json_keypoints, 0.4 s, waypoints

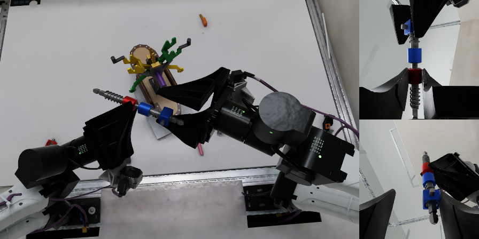R 150 -12 373, 54 83 -9, -36 14 -92, 67. L 158 54 348, 16 -89 42, 54 -28 -79, 21. Camera -30 -28 804, 33 -1 -94, -7 -100 -1
{"right": {"points": [84.9, -112.2, 383.8, 166.1, -18.2, 412.8, 134.5, -6.3, 333.0]}, "left": {"points": [138.1, 160.5, 297.3, 168.8, 47.9, 331.8, 146.5, 59.3, 364.4]}}

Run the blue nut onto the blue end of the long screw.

{"right": {"points": [77.1, -135.2, 383.7, 158.3, -41.5, 413.6, 127.3, -29.0, 334.0]}, "left": {"points": [139.8, 168.9, 299.0, 174.8, 64.1, 346.8, 163.7, 69.5, 362.5]}}
